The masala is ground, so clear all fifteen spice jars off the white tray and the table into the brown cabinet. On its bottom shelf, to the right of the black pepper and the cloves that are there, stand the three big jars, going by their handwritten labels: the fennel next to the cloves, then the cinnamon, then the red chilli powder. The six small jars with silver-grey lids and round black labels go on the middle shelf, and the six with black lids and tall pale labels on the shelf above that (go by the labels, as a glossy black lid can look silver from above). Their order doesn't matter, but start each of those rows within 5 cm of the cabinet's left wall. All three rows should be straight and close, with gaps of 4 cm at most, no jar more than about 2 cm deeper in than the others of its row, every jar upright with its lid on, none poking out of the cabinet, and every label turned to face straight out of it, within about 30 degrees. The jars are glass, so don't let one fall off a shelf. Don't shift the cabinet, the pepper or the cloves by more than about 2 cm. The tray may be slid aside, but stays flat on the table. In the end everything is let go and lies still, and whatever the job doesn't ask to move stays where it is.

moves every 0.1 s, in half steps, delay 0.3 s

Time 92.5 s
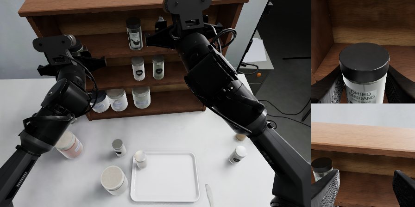C554 R512559359482514597598498519063 L444582360483519597598500518043

L475486506502494502490
L476486504502494502490
L477486506
L481488508
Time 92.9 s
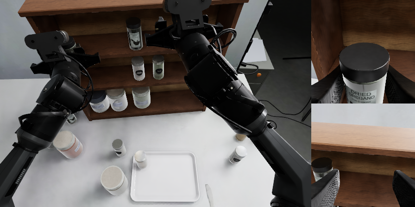C554 R512559359482514597598498519063 L440580360478519596597500523043

L485490507
L491490505
L494490501
L496488502
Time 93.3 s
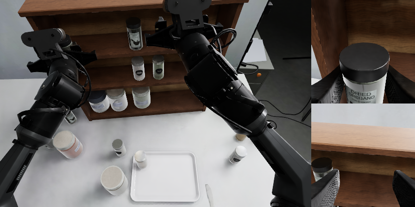C554 R512559359482514597598498519063 L437580361475519595597500525043

L496488500
L496488500
L496490500
L498492500
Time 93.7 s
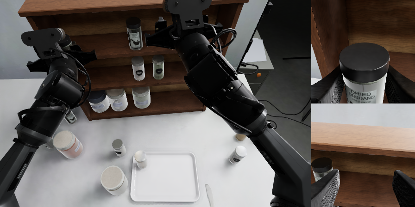C554 R512559359482514597598498519063 L437580362475519595597500526043

L500494500
L502496500
hold
hold
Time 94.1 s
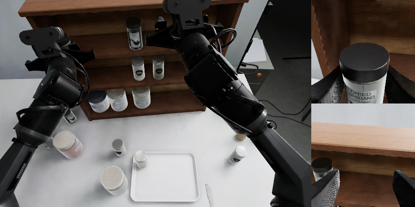C554 R512559359482514597598498519063 L436579362475519595597501526043

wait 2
L498492502
L497486506
L497488508
L497498512
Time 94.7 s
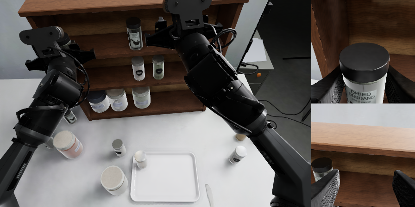C554 R512559359482514597598498519063 L436579362475518595597501525043

L494508524
L491510535
L490512545
L489510551
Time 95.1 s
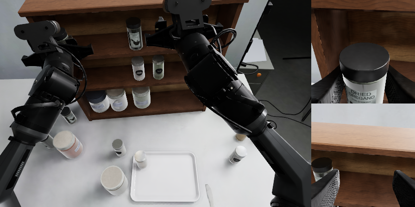C554 R512559359482514597598498519063 L436575362476516596597500525043

L489512553
L491512551
L495512538
L495510532
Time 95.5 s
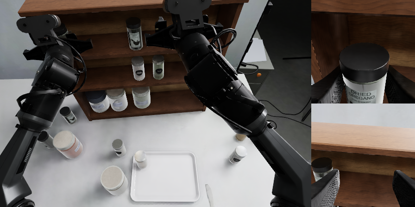C554 R512559359482514597598498519063 L434576370475517595597500526043

L496510528
L496508526
L498514522
L498516518
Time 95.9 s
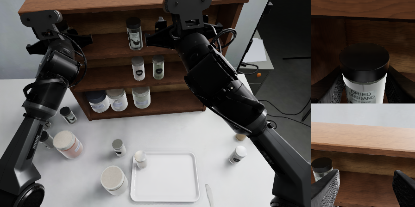C554 R512559359482514597598498519063 L432577376475518595597500526043

L499514512
L499516512
L499520510
L501520510
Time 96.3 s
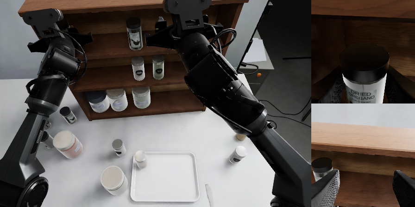C554 R512559359482514597598498519063 L431578379475518595597501525043

L501522508
L499518506498498500516
L499516506498498502516
L499516506498498502513
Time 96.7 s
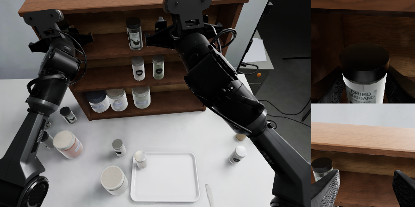C554 R512559359482514597598498519063 L431579379476517595597500525043

L500516504
L500518504
L502514504
L500510504
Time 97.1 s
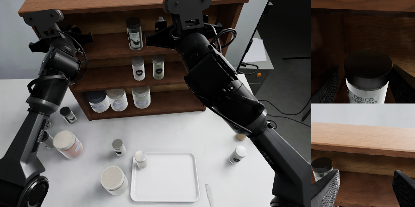C554 R512559359482514597598498519063 L431579380475517595597500525057

L500504502
hold
hold
hold
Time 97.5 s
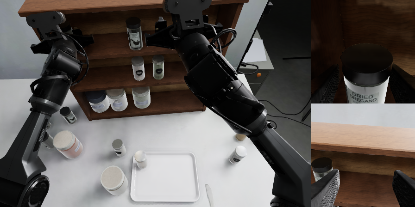C554 R512559359482514597598498519063 L431581380475518595597501526057

L501498492
L503498484
L504496476
L507488466
L512482455
L515482447
L513484441
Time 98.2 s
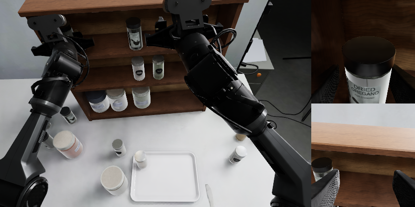C554 R512559359482514597598498519063 L431582379474519595597501526057

L513486439
L511488447
L510490457
L511494469498502498500
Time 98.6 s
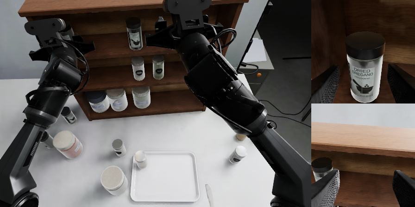C554 R512559359482514597598498519063 L434580372475518595597501525057

L512498477
L530512481494512495500
L550526480491522491500
L568534482487530491518
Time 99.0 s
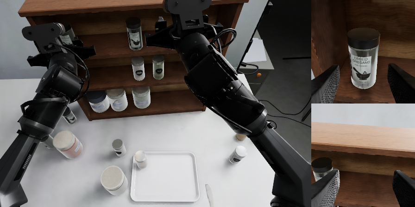C554 R512559359482514597598498519063 L435579366475518595597501525057

L580536483489536491518
L586536482489536491509
L586536482491536489500
L586536480491536489500
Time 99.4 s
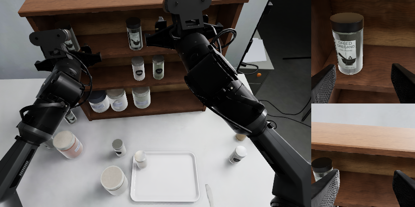C554 R512559359482514597598498519063 L442584364485524596599499515069

L584534477491536489500
L585532475493534489500
L585532475495534490500
L585532473495532490500
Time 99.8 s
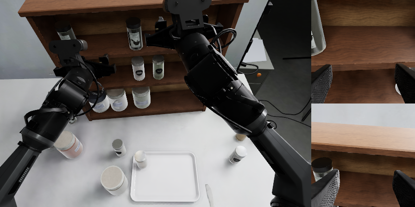C554 R512559359482514597598498519063 L453591362502530595600495500074

L583530471495532490500
L581528469495532490500
L581528469497532490500
L581528467497530490500
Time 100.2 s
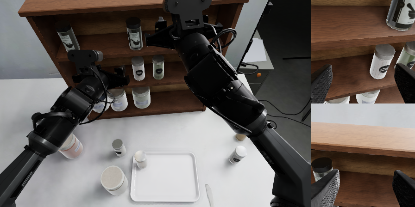C554 R512559359482514597598498519063 L467600359522535591598489481074

L581528467497528488500
L579528467499528488500
L579530467499528488500
L579532467499526490500
